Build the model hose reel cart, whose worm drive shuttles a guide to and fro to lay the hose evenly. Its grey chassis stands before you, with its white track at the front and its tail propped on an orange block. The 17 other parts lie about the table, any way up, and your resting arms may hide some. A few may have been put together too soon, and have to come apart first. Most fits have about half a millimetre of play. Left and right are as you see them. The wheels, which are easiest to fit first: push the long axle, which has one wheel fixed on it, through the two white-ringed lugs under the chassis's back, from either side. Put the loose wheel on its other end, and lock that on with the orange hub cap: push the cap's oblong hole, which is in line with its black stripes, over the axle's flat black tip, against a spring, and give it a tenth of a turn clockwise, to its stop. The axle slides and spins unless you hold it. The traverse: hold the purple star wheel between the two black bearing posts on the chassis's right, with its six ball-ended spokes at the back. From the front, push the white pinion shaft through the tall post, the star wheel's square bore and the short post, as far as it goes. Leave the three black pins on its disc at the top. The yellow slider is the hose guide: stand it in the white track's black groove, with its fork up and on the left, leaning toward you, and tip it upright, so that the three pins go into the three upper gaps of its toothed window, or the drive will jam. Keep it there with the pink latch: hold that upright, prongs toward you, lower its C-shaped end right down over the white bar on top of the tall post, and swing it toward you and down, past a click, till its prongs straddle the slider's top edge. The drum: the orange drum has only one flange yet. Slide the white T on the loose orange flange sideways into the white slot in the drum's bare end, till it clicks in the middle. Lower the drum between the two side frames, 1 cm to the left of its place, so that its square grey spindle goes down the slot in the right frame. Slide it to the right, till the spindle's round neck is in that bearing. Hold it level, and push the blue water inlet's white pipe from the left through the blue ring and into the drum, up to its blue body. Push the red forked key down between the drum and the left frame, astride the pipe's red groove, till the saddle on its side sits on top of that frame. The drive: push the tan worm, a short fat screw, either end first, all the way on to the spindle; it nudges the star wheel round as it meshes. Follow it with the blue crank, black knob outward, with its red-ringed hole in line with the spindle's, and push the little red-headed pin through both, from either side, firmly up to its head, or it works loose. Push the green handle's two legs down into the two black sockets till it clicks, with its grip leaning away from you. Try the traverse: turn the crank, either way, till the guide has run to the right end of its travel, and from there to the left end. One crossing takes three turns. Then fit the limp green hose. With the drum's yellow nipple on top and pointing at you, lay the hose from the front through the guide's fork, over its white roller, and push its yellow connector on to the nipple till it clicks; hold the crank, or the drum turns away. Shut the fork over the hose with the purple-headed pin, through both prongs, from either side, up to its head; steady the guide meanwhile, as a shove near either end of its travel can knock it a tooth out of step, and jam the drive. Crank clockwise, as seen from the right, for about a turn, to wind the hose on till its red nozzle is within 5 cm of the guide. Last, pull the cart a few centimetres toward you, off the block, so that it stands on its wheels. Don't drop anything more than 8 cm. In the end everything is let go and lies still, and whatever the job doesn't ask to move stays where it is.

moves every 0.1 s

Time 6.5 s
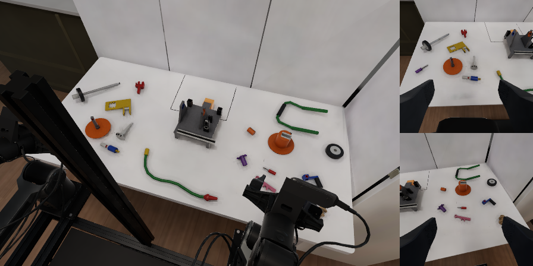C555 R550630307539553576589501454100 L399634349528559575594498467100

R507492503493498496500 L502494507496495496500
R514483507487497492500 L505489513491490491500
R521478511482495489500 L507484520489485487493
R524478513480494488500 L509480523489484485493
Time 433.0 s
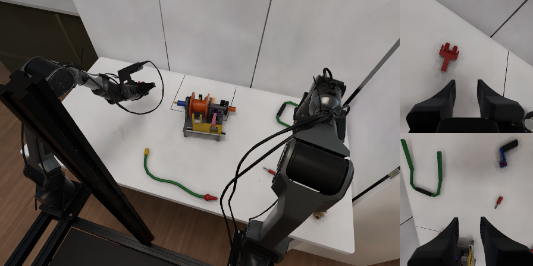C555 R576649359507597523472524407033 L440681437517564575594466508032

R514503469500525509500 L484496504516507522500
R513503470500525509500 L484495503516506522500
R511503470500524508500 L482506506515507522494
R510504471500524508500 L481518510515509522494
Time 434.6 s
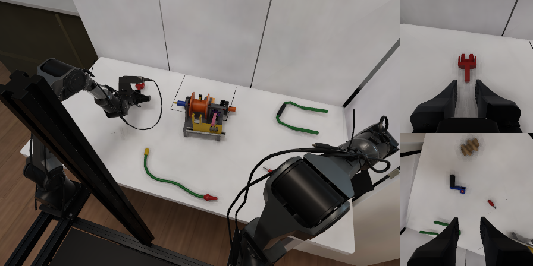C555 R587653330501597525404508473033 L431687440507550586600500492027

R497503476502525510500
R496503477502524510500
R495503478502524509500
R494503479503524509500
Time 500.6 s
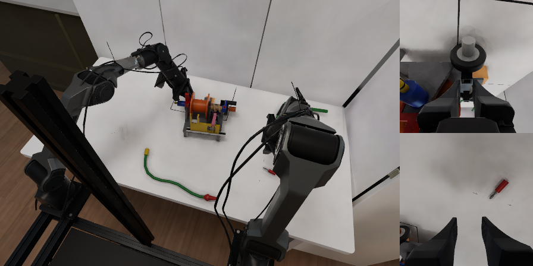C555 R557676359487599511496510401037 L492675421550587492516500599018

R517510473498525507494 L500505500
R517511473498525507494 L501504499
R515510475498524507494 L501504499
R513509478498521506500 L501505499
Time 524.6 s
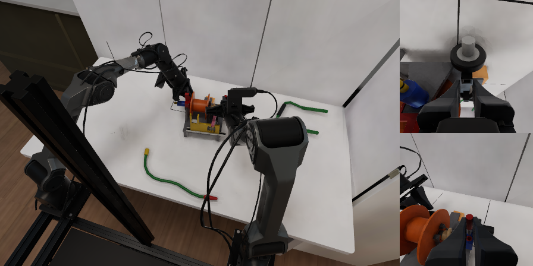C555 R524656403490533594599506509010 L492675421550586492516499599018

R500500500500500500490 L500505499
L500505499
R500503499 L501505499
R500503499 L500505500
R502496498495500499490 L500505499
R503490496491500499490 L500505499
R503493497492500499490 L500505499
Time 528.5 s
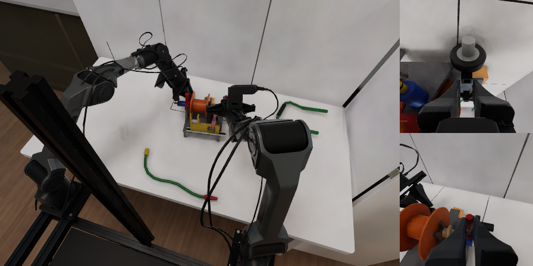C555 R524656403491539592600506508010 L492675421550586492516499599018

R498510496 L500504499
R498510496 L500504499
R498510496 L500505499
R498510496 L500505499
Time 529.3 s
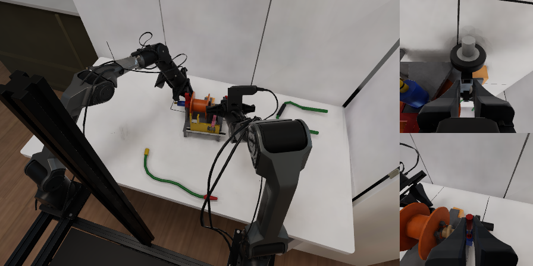C555 R524656402491539592600505508010 L492675421550586492516499599018

R499507497 L500504500
R499507497 L500504499
R500500500500500500490 L500504499
L500505499
L500504500
L500504499
R500499499 L500504499
R500499498 L500504500
R499499497 L500504500
R499499496 L500504499
R499499497 L500504499
R501496499 L500505499
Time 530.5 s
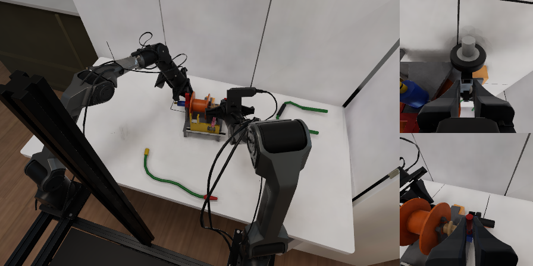C555 R523657401490540591600505508010 L492675421550586492516499599018

R502494501 L500505499
R501493501 L500504499
R502493501 L500504500
R502494501 L500504500
R501494501 L500504499
R501495501 L500504499
R501495501 L500505500
R501496501 L500504499
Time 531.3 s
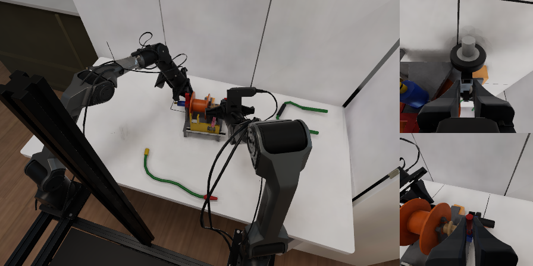C555 R524657401490540591600505508010 L492675421550586492516499599018

R501496501 L500504499
R500496501 L500504500
R500496501 L500504500
R500497501 L500504500
R500497501 L500504500
R500497501 L500504500
R500498501 L500504500
R500498501 L500504500
L500504500
L500504500
R500502501 L500504500
R500505500 L500504500
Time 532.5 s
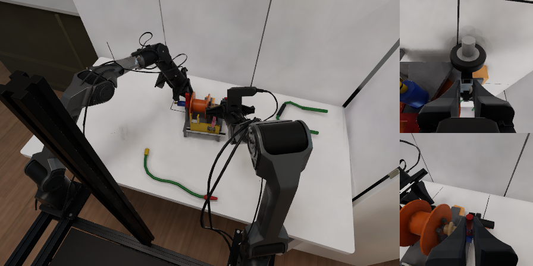C555 R524656401490540591600505508010 L492675421550586492516499599018

R500505500 L500504500
R499509500 L500504500
R499511500 L500504500
R500513499 L500504500
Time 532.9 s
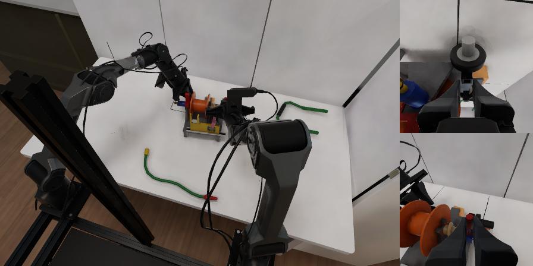C555 R524657401491538592600505508010 L492675421550586492516499599018

R500514498 L500504500
R499514498497500500490 L500504500
R499515497496500500490 L500504500
R499517496495500500490 L500504500
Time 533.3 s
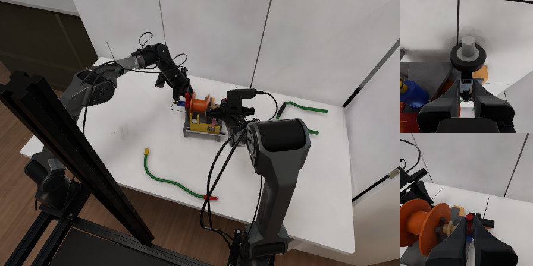C555 R524657401491537592600505508010 L492675421550586492516499599018

R500519496494500500490 L500504500
R500521495494500500490 L500504500
R500522494493500500490 L500504500
R500521494493499500490 L500504500
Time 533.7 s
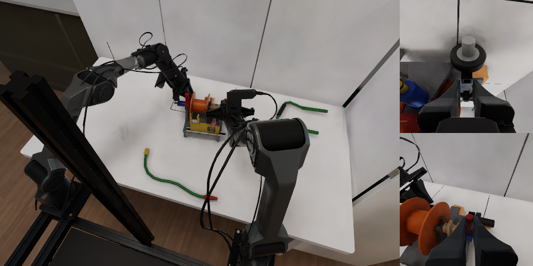C555 R524658401491538592600505508010 L492675421550586492516499599018

R500520494493499500490 L500504499
R499520494494499500490 L500504500
R499520494494499499490 L500504500
R499520494494500499490 L500504500
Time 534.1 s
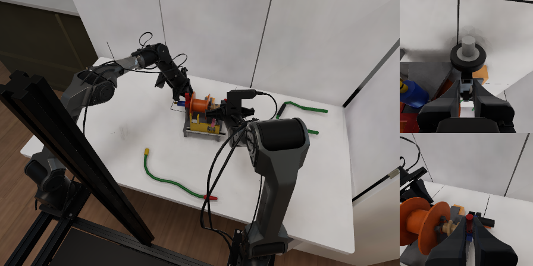C555 R524658401490538592600505508010 L492675421550586492516499599018

R499520494493500500490 L500504500
R499517495494500500490 L500504500
R500512496496500500490 L500504499
R500508496497500500490 L500504500
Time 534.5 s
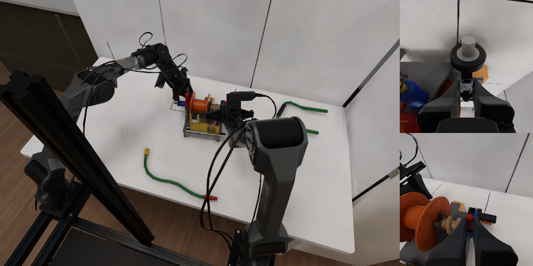C555 R523661400490540591600505508010 L492675421550586492516499599018

R500507496 L500504500
R500507497 L500504500
R500506497 L500504500
R500506497 L500504500
R500500500500500500490 L500504500
L500504500
L500504500
L500504500
R500504499 L500504500
R500506499499500500490 L500504500
R499509498498500500490 L500504500
R499511498 L500504500
R499512498497500499490 L500504500
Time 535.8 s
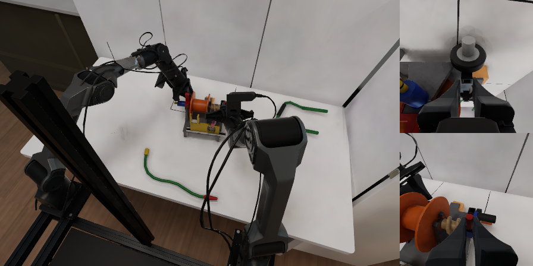C555 R523661401491540591600506508010 L492675421550586492516499599018

R499514498496500499490 L500504500
R500500500500500500490 L500504500
L500504500
L500504500
L500504500
R500499500 L500504500
R500497501 L500504500
L500504500
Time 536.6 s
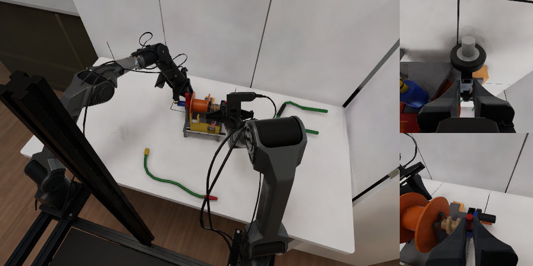C555 R524661401491540591600506507010 L492675421550586492516499599018

L500504500
R499499500499500500514 L500504500
R499499500499500500514 L500504500
R499499500500500500511 L500504500
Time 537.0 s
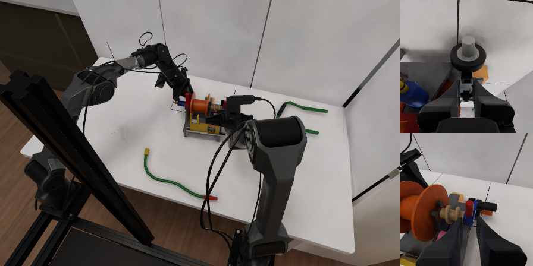C555 R524667398491547588600506507022 L492675421550586492516499599018

R500485508506500500500 L500504500
R500478512509500501500 L500504500
R500480511508500501500 L500504500
R499483509507500500500 L500504500
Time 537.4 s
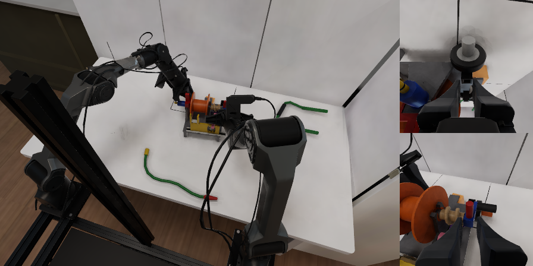C555 R524666399491545589600506507023 L492675421550586492516499599018

R499487506505500500500 L500504500
R501487490 L500504500
R503486476 L499504500
R507487469498501500500 L500504500
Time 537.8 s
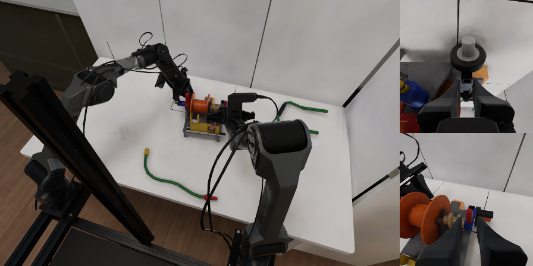C555 R524659396491540591600506508023 L492675421550586492516499599018

R511490468496502500500 L500504500
R524495483492505501505 L500504500
R535500496489507501505 L500504500
R539503504487509501500 L500504500
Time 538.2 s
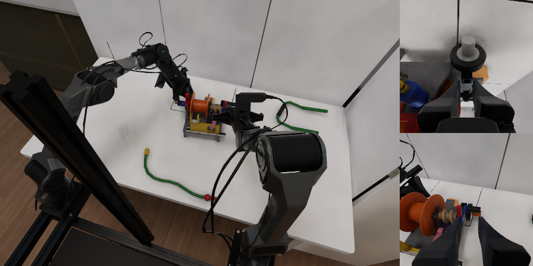C555 R531655392495545589600507502027 L492675421550586492516499599018

R537507512487509502500 L500504500
R536512518487509503500 L500504500
R533516519488509503500 L500504500
R533523518487510503500 L500504500
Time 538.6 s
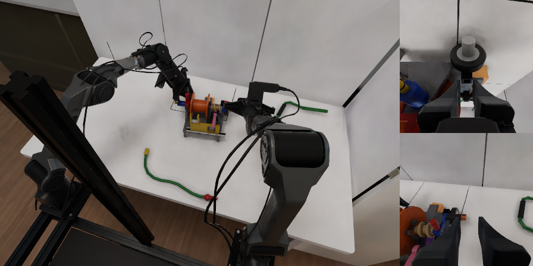C555 R542655399502553585599509492027 L492675421550586492516499599018

R534526518486510503500 L500504500
R534526518487510504500 L500504500
R535526516487510505500 L500504500
R536527515487510505500 L500504500
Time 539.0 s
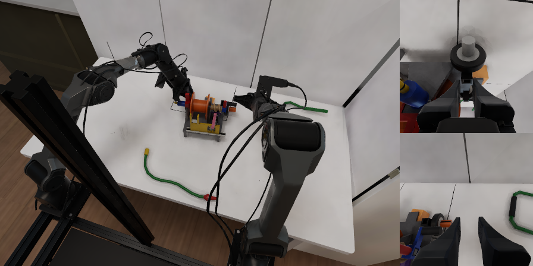C555 R553661407508562578597511481027 L492675421550586492516499599018

R535526513487510506500 L500504500
R536528511487510506500 L500504500
R537529509487511507500 L500504500
R536528507488511506500 L500504500
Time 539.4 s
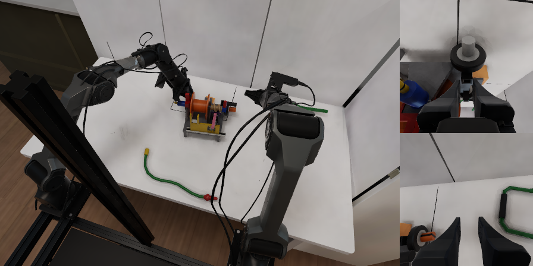C555 R564667412513570570594514469027 L492675421550586492516499599018

R537529505488510507500 L500504500
R537529503488510507500 L500504500
R535528501488509507500 L500504500
R524522498490507506500 L500504500
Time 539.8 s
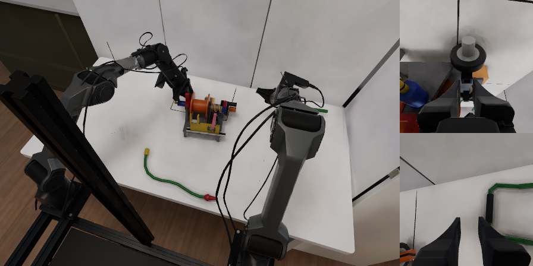C555 R576674415515578561589516458027 L492675421550586492516499599018

R520520496491506505505 L500504500
R517518495493505505505 L500504500
R517518495493505505500 L500504500
R516517494494505505500 L500504500
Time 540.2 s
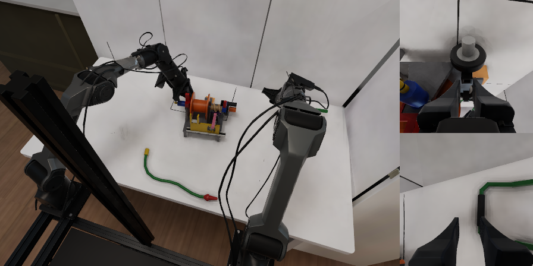C555 R581677416515581557587517453031 L492675421550586492516499599018

R512515494494504505500 L500504500
R510513495494503504500 L500504500
R509513495495503504500 L500504500
R508513495495503504500 L500504500
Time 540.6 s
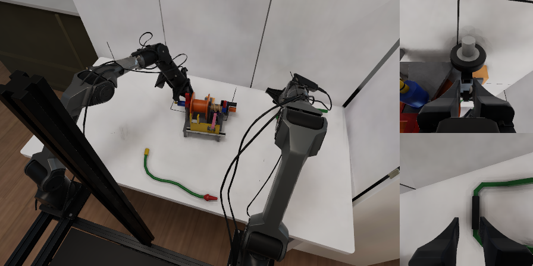C555 R584679416515583554585518450031 L492675421550586492516499599018

R509513494495503504500 L500504500
R507512494495503503500 L500504500
R505510494496502503500 L500504500
R502509494497502503500 L500504500
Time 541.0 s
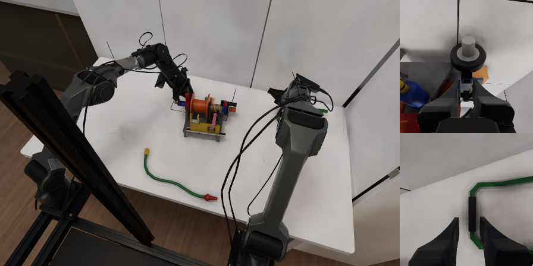C555 R586680416514584552584518448031 L492675421550586492516499599018

R502508494497501502500 L500504500
R501508494497501502500 L500504500
R501508494497501502500 L500504500
R501507495497501502500 L499504500
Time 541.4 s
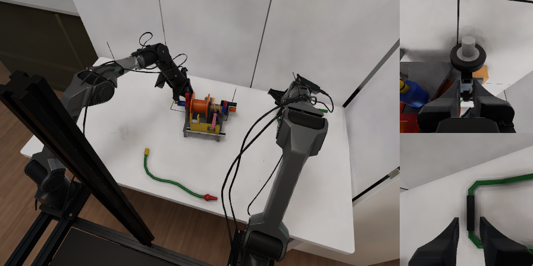C555 R586681415514585551583518448031 L492675421550586492516499599018

R501504497 L500504500
R500502499 L500504500
L500504500
L500504500
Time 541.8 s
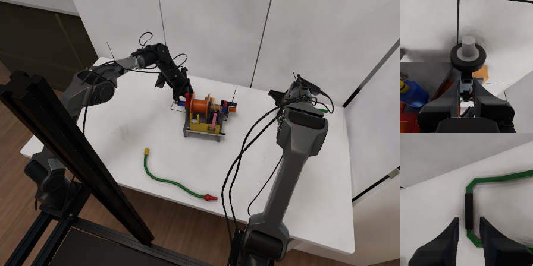C555 R587682414513586549583518447031 L492675421550586492516499599018

L500504500
R501505504 L500504500
R501511508501500499500 L500504500
R502516510 L500504500
R501518512 L500504500
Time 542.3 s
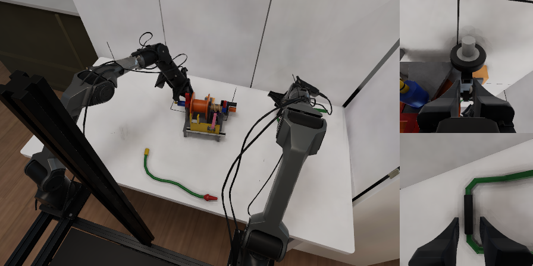C555 R587686415513586549582518446031 L492675421550586492516499599018

R501517514 L500504500
R501515515 L500504500
R500509511502498498500 L500504500
R499503507502498498500 L500504500
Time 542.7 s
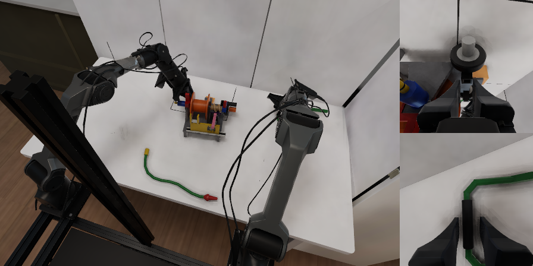C555 R588692418513586549582519445031 L492675421550586492516499599018

R498499505502498498500 L500504500
R498497505501498499500 L500504500
R497498504501498499468 L500504500
R497498504501498499468 L500504500
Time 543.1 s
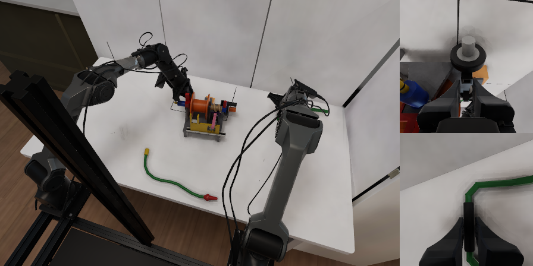C555 R589691419514586550582518446017 L492675421550586492516499599018

R497499502500498499482 L499504500
R498500501500499499484 L500504500
R499500501500499500484 L500504500
R499500501500500500484 L500504500
R499484500 L500504500
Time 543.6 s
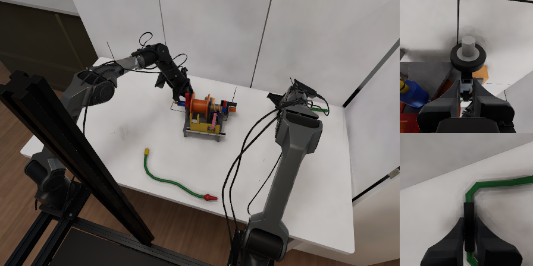C555 R588691419513586550583518447016 L492675421550586492516499599018

R500468499 L500504500
R500470499 L500504500
R502475501 L500504500
R502486501 L500504500
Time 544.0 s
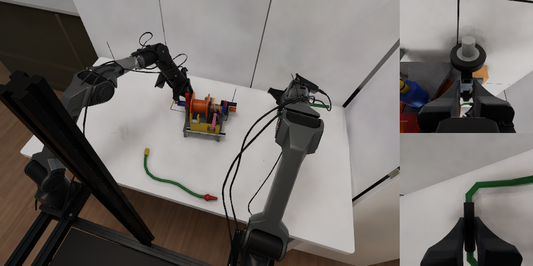C555 R588685420513585550583519447016 L492675421550586492516499599018

R502494499 L500504500
R502495499 L500504500
R502495499 L500504500
R502495500 L500504500
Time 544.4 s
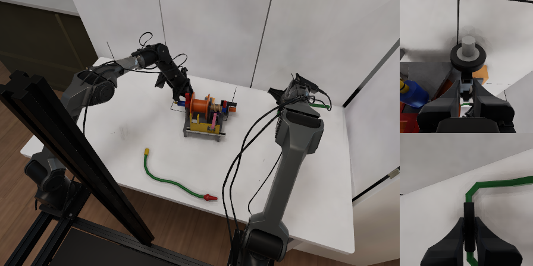C555 R588685419513586550583518447016 L492675421550586492516499599018

R502495500 L500504500
R501496501 L500504500
R500498500 L500504500
L500504500
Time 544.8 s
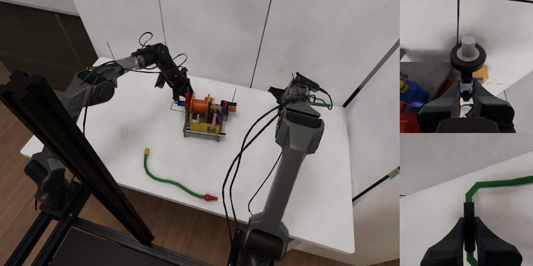C555 R588684420513586550583518447016 L492675421550586492516499599018

L500504500
L500504500
L500504500
R487494496500492500490 L500502500
R473487492499485499490 L500501500
R473487493500485499490
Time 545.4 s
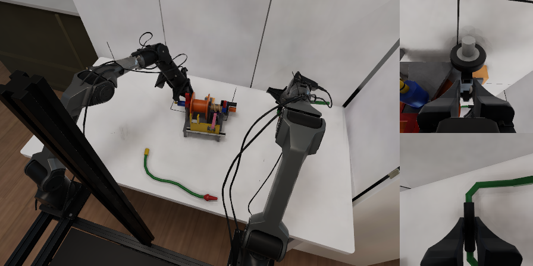C555 R584681418510586551587517454016 L492675421550586492516499599018

R469485492500484500490 L500501500500500500514
R466485490500482500490 L500501500500500500512
R471489490500484500490 L500501501500500500510
R469487489500483500490 L498496499
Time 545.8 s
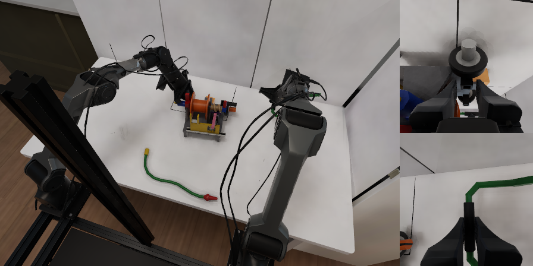C555 R576676416502585552594517469016 L493678421550587492516499599029

R466486487501482500490 L497491500
R470488488501484500490 L497491500
R469486488502483500490 L490480502
R466485486503482500490 L482470504
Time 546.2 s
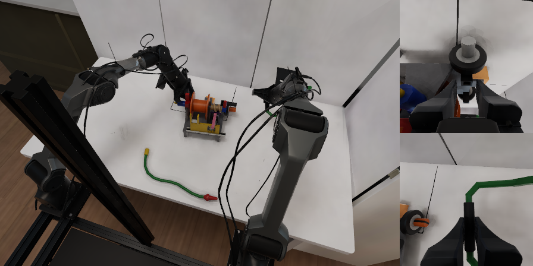C555 R565670412492584554598516489016 L493675421550586493516499599029

R471488487502485500490 L482473504
R470487486503484499490 L480477507502500501500
R467485484504482499490 L480480508504502502500
R472488486504485500490 L484485506504502502500
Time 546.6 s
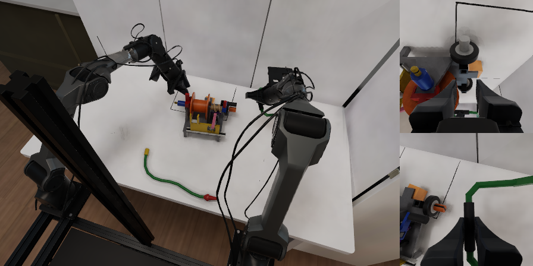C555 R556664408483582555599514508016 L488666423551586495516497599029

R470486485505484500490 L485492511509505503500
R467485483506483500490 L485498517514507504500
R472488485504485500490 L487502516514507504500
R470487485505484499490 L486502520516507504500
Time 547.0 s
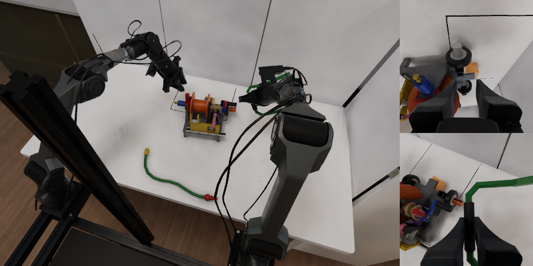C555 R548659404476579556596512524016 L485665425548588499523488597029

R467486483507483499490 L486500523518508504500
R472488485506486500490 L488499521516507504500
R468487486506485500490 L487498521516507505500
R465487486506484500490 L487497522517508505500
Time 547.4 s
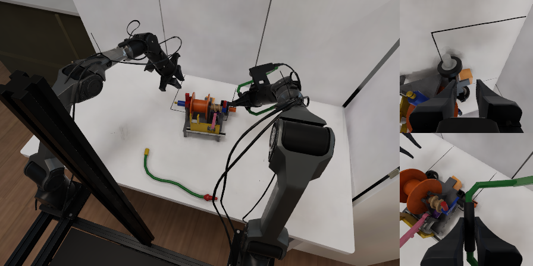C555 R538653399467575557590507542016 L481666431545589510533473591029

R468489487506486500490 L488497520515507505500
R465489487506485501490 L487497521516508505500
R462489488506484501490 L487496521516508505500
R464489489505485501490 L488496520516508505500
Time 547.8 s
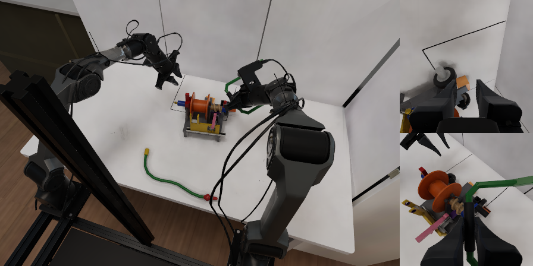C555 R529649396460571557583503555016 L479666435542589518541463583029

R461489488505484502490 L488495520516508505500
R459489486505484502490 L487494520516509506500
R461489487505485502490 L488494519515508506500
R460488485506484502490 L488493519516509507500
